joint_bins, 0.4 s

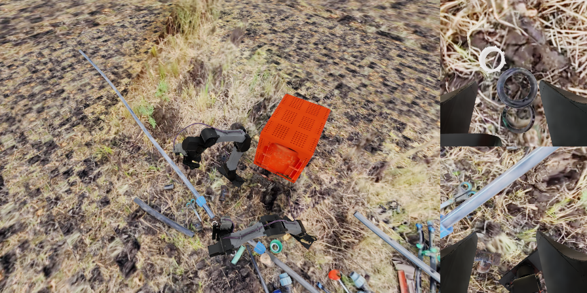R joints -23 75 99 -80 10 14, 230 -390 304, 44 -38 -81, -64 -77 1, 68. L joints -30 133 101 -59 58 104, 320 -64 33, -44 -73 -52, -78 60 -18, 71. Camera 557 176 1324, -42 -42 -81, -71 70 0

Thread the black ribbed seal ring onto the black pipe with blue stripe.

128 128 128 128 128 128 200 128 131 128 128 127 130 209
